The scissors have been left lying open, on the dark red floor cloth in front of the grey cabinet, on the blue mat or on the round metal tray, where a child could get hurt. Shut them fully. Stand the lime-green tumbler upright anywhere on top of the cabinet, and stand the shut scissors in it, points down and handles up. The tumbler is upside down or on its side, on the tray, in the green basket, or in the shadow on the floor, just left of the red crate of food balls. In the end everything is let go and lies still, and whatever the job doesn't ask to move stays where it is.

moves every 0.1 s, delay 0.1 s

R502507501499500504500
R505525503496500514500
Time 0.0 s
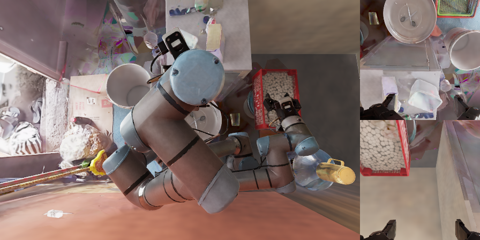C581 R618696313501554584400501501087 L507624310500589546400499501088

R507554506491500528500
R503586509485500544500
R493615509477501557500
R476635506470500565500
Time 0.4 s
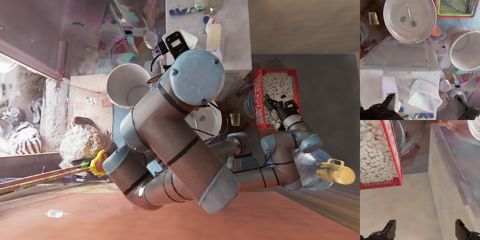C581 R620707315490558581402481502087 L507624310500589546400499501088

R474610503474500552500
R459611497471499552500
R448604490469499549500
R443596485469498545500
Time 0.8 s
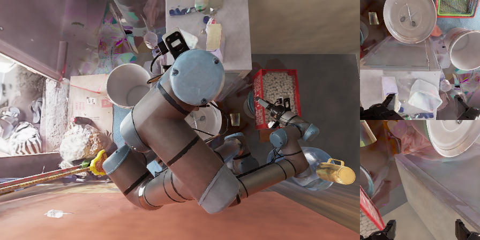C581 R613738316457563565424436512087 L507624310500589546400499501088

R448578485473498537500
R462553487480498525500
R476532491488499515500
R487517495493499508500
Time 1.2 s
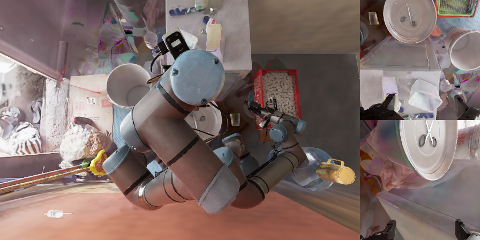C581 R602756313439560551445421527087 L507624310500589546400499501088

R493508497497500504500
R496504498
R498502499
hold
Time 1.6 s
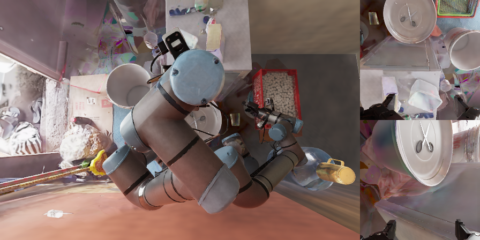C581 R601758312437559549447420528087 L507624310500589546400499501088

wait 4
R500502499499499499500
R498511496496496498500
R495524491491491495500
R492540485485486492500
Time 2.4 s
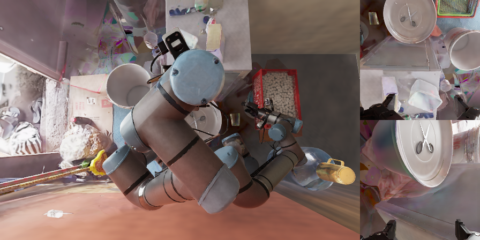C581 R600759311436560548447420529087 L507624310500589546400499501088

R492556478479481488500
R494570473474477484500
R498582470471475478500
R505591469469473473500
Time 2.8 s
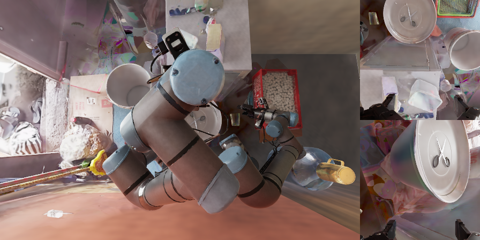C581 R598771307436572528436430533087 L507624310500589546400499501088

R512596471469472467500
R519596476471472461500
R525593483474473457500
R529587492479475454500
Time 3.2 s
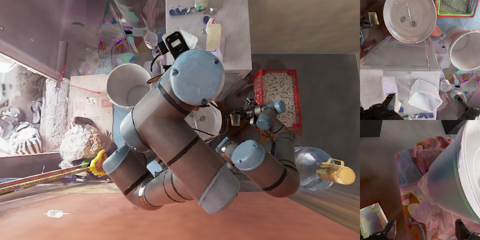C581 R599794299454588494415458530087 L507624310500589546400499501088

R530579500484477452500
R528569508490479452500
R524558514495481454500
R519546517499483458500
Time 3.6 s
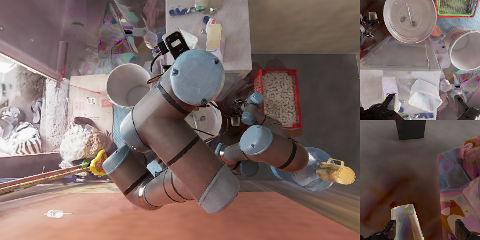C581 R607816298499596473401502513087 L507624310500589546400499501088

R514535519502486464500
R509525517504489471500
R506517514504492479500
R503510510503495486500
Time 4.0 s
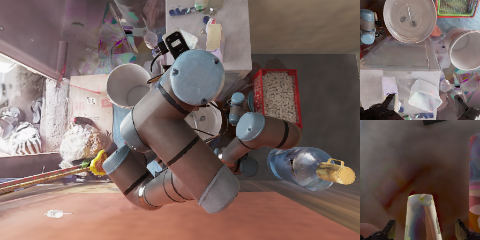C581 R610823301527593475404528503087 L507624310500589546400499501088

R501505506502497492500
R501502504501498496500
R500501503
R500500502
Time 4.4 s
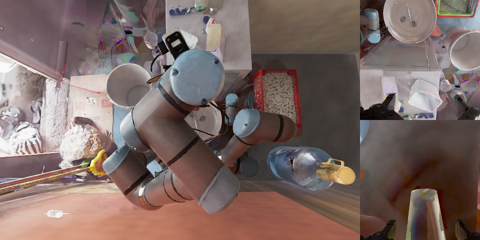C581 R611825303536591478407537500087 L507624310500589546400499501088

hold
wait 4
R503506500500500499500
R505511501
R507516501
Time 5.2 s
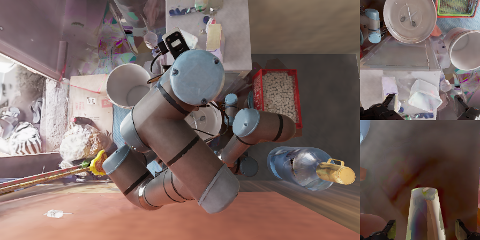C581 R611826303536591478407537500087 L507624310500589546400499501088

R509518501500500498500
R508517501
R507516501
R506515500
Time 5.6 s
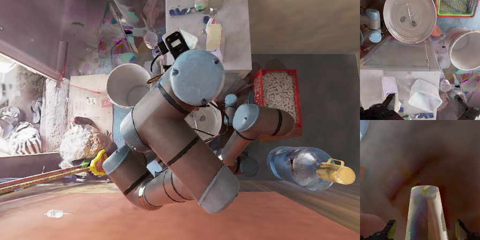C581 R612830304537590478408538500087 L507624310500589546400499501088

R506515500
R505514500
R505513500
R504512500
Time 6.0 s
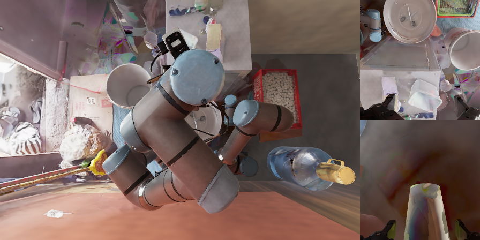C581 R614833304538590478408539500087 L507624310500589546400499501088

R504511500
R504510500
R503509499
R503508499
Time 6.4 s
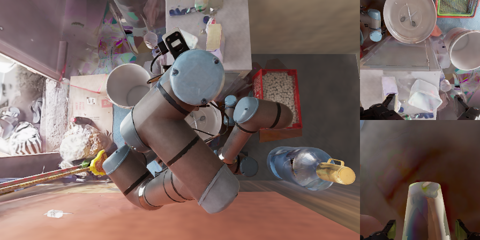C581 R615836304538590478408539500087 L507624310500589546400499501088

R503508499
R503507500
R503506500
R502506500
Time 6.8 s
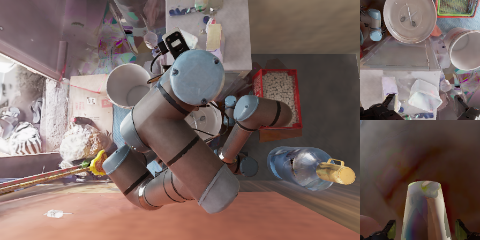C581 R615838304538590478408539500087 L507624310500589546400499501088

R502505500
R502505499
R502504499
R502504499
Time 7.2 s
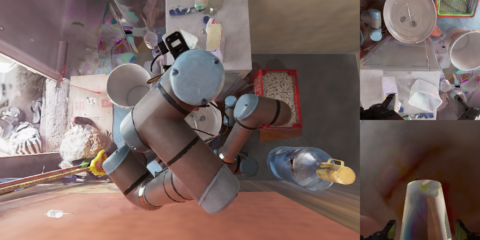C581 R616839304538590478408539500087 L507624310500589546400499501088

R502504500
R502504500
R502504500
R502504500
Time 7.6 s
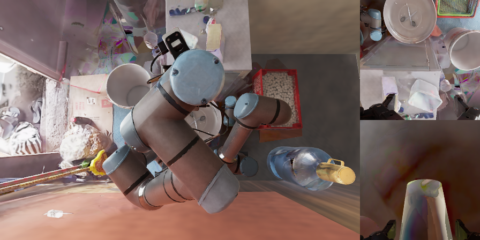C581 R616840304538590478408539500087 L507624310500589546400499501088

R501504499
R501504499
R501503499500500500460
R501502500500500500460
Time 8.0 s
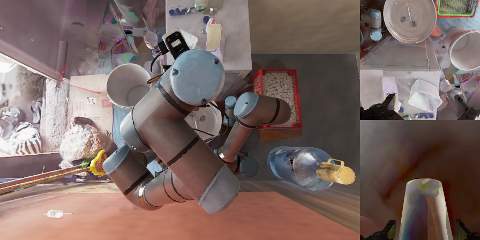C581 R616841304538590478408539500087 L507624310500589546400499501088

R501501500500500500460
hold
R501501500500500500469
R500500499500500500471
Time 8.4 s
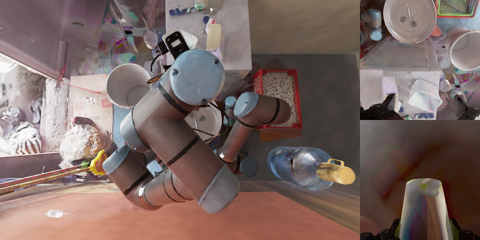C581 R616841304538590478408539499074 L507624310500589546400499501088

R500500499500500500471
R500500499500500500471
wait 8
R492477501503500501490
R483455503505500503490
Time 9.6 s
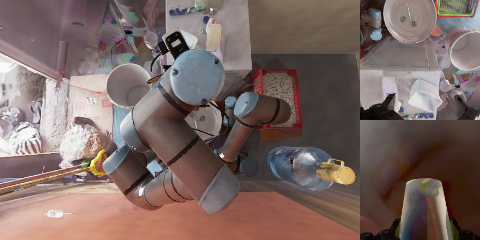C581 R616841304538590478408539499074 L507624310500589546400499501088

R476439509513499507490
R471432514519498511490
R473434519524497514490
R476438522527496516490
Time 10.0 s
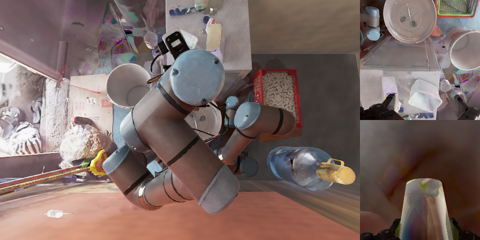C581 R610826306532594489406533503074 L507624310500589546400499501088

R482439527529496516490
R486440530530496517490
R490436534530496517490
R494432538530496517490
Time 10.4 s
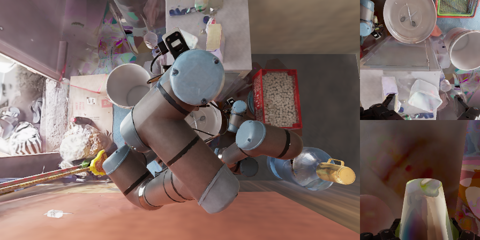C581 R607814311520597509402520506074 L507624310500589546400499501088

R497424541530496516490
R500418544530496516490
R501435534523497512490
R503432534521497511490
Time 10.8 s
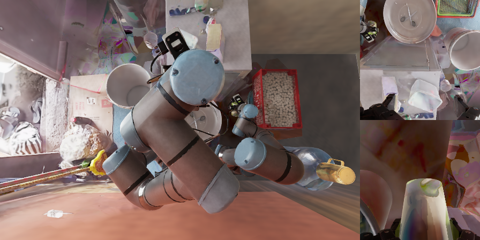C581 R605797320506594533400504506074 L507624310500589546400499501088

R505429535520497511490
R507420538521497511490
R506435531516497509490
R507431532516497509490
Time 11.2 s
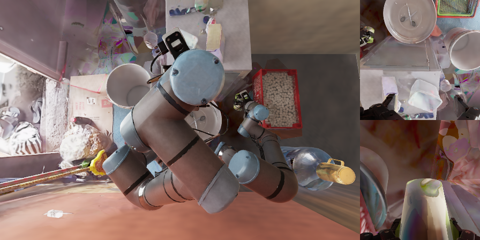C581 R607778330495586550400493503074 L507624310500589546400499501088

R508427533516498509490
R510419536516498509490
R508435529513498507490
R509430530513498507490
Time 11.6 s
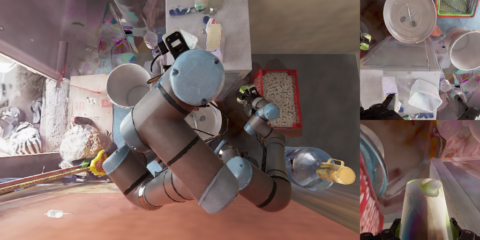C581 R608764336489580559401486500074 L507624310500589546400499501088

R510427531513498507490
R511419534513498507490
R509434527510499506490
R510430528511499506490
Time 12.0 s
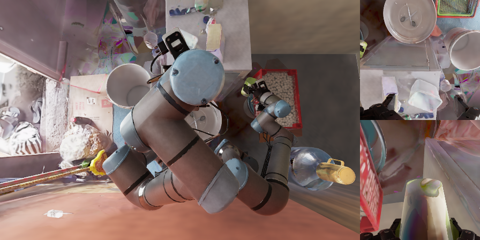C581 R610747344483572567402481496074 L507624310500589546400499501088

R510426529510499506490
R512418532511499506490
R509434526509499505490
R510430527509499505490
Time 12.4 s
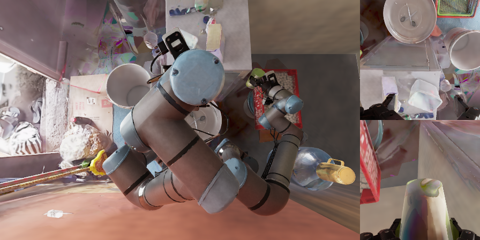C581 R613730351479565573403476494074 L507624310500589546400499501088

R511427529509499505490
R513419532509498505490
R510434526508499504490
R511430527508499504490
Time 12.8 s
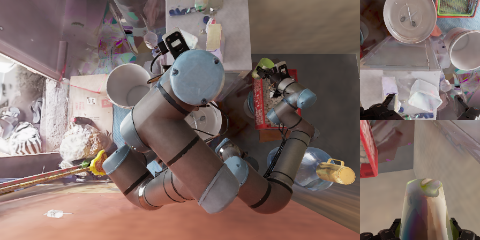C581 R615713358476559577404473491074 L507624310500589546400499501088

R511427528508499504490
R513419530508499505490
R514412533508499505490
R511431526506499504490
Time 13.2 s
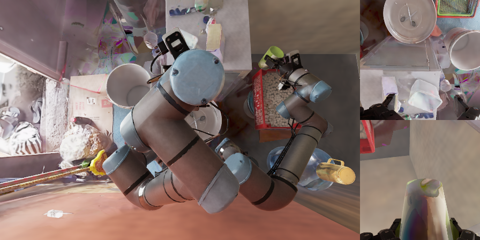C581 R618696364473553581405470488074 L507624310500589546400499501088

R511429526506499504490
R511426527506499504490
R513418530507499504490
R510434524506499503490
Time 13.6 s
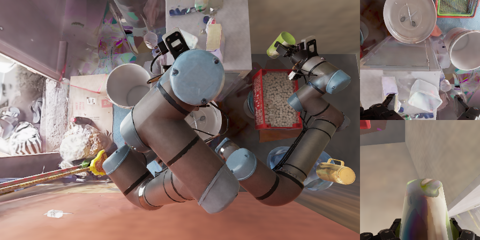C581 R621679371471548583406468486074 L507624310500589546400499501088

R507453517504499502490
R503472509
R501486505
R500492502
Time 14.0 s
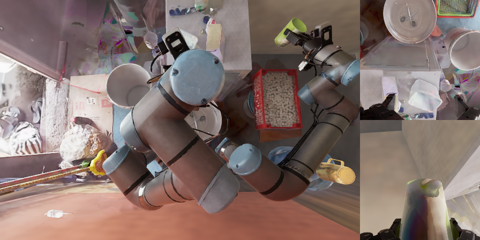C581 R623666376470544584407466484074 L507624310500589546400499501088

R500496501
R500498500
R500499500
hold
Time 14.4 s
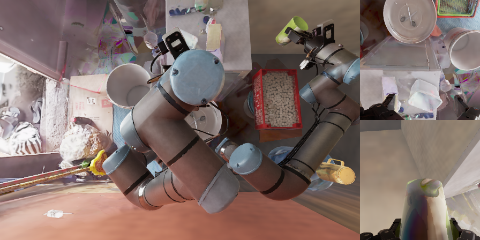C581 R623665376469544585407466484074 L507624310500589546400499501088

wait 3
R489503503502497498490
R461507508506490494490
R422514514512480488490
R383520514518471483490
R398518511516474485490
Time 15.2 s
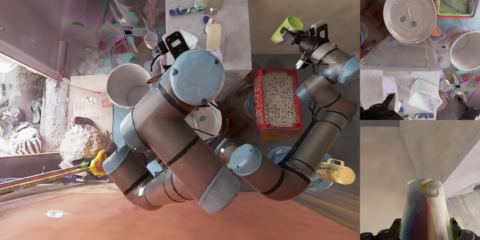C581 R615666378465541584407471476074 L507624310500589546400499501088

R382520504519471483490
R382520496519472484490
R396518493517475486490
R423513493513482490490
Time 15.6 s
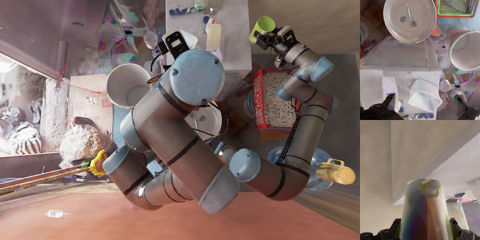C581 R584671379449534579415492448074 L507624310500589546400499501088

R451508494508489494490
R473505496504494497490
R487503498502497499490
R493502499
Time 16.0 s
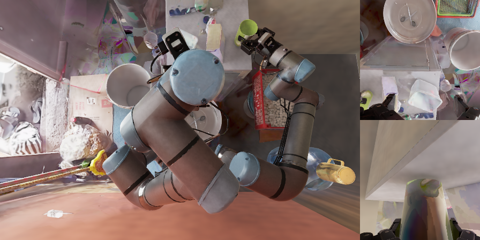C581 R573673378444531576420500441074 L507624310500589546400499501088

R497501499
hold
hold
hold
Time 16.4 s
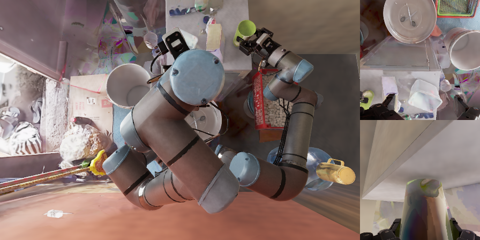C581 R572673378443531576420500440074 L507624310500589546400499501088

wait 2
R501500500
R501501500
R501502500
R500503500
R500504500
R500504500
R500504501
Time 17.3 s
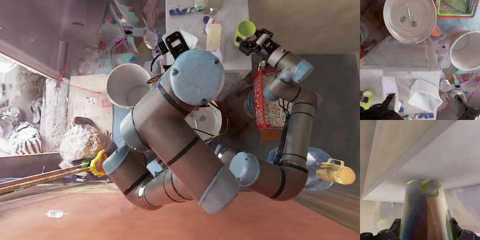C581 R572674378443531576420500440073 L507624310500589546400499501088

R500505501
R500505501
R500500500
hold
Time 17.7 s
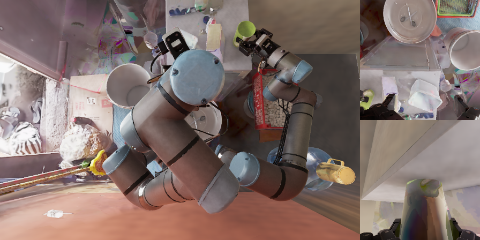C581 R572674378443531576420500440073 L507624310500589546400499501088

R500499500
R500498501
R500497501
R500496501
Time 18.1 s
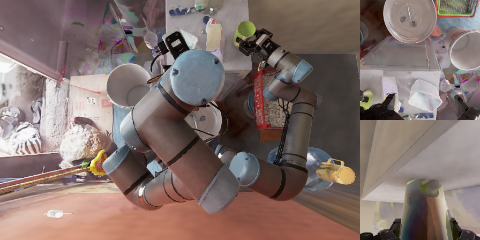C581 R572674378443531576420500440073 L507624310500589546400499501088

R500496501
R500497501
R500498501
hold
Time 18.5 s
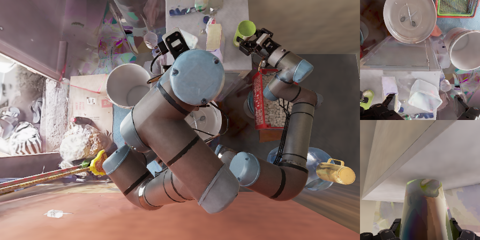C581 R572673378443531576420500440073 L507624310500589546400499501088

hold
hold
R500500500500500500514
R500501500500500500514
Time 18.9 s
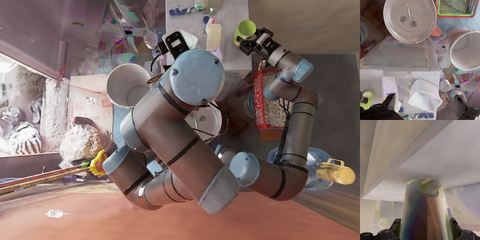C581 R572673378443531576420500440073 L507624310500589546400499501088

R500501500500500500514
R500501500500500500514
R500501500500500500513
hold
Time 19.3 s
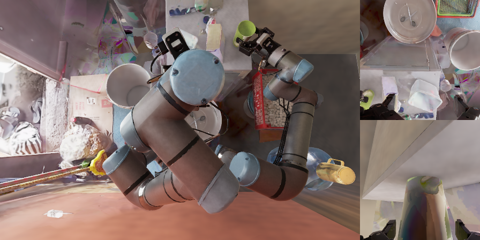C581 R572673378443531576420500440088 L507624310500589546400499501088

hold
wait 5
R511485485
R523472469
R534458454
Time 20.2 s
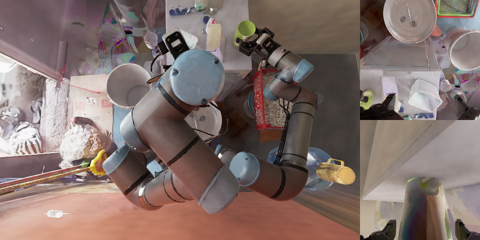C581 R573673377443531576420500440087 L507624310500589546400499501088

R541449444
R532459454
R522469467
R512481480
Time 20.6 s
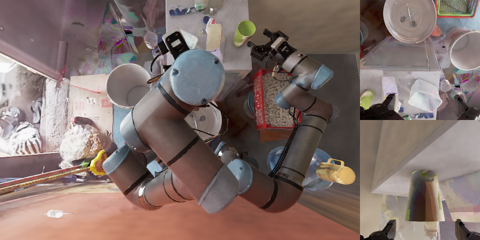C581 R582663366443532576420500440087 L507624310500589546400499501088

R506489490
R503494495
R501496498
R500497499
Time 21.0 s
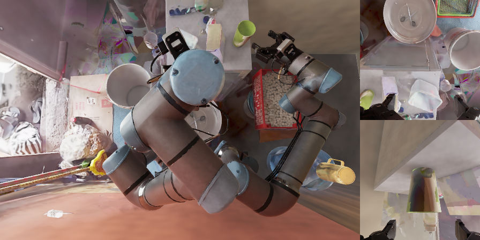C581 R584660363443531576420500440087 L507624310500589546400499501088

hold
hold
hold
hold
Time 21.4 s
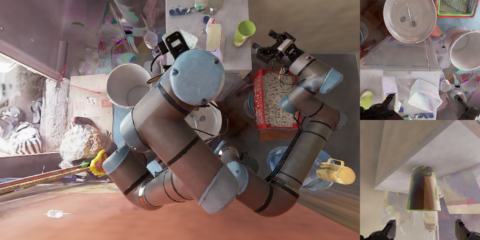C581 R584659363443531576420500440087 L507624310500589546400499501088

hold
R502504501499501501500
R507512501494503505500
R515524501486507510500
R525540500477511517500
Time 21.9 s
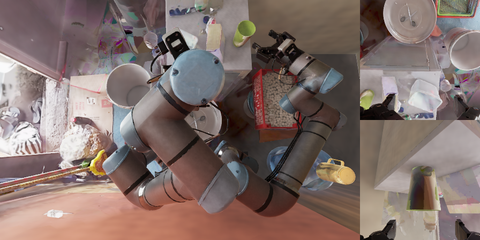C581 R584659363443531576420498441087 L507624310500589546400499501088

R534556498468516525500
R541571493459521532500
R545584486451526538500
R546595477445530543500
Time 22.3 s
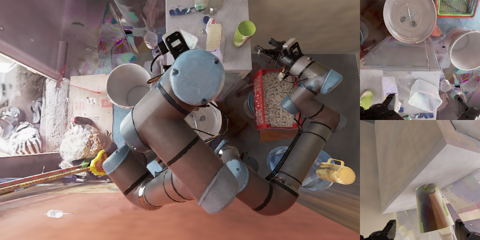C581 R591671362446539574416470454087 L507624310500589546400499501088

R544602467439534547500
R539606455435537550500
R531606444432539551500
R522602435430540552500
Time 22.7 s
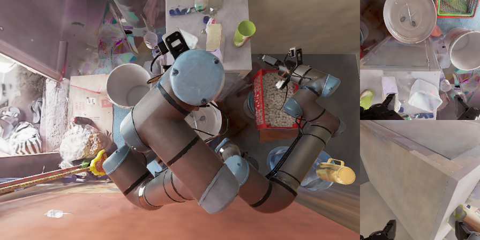C581 R602695356447554566430429501087 L507624310500589546400499501088

R511595427430540552500
R501585422431538550500
R492573421433536548500
R485560422436533545500
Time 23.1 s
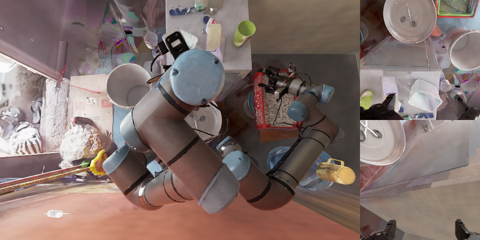C581 R606718340441563549474427563087 L507624310500589546400499501088

R480547426440530542500
R478535433446526537500
R478524442454522532500
R480516453463517526500
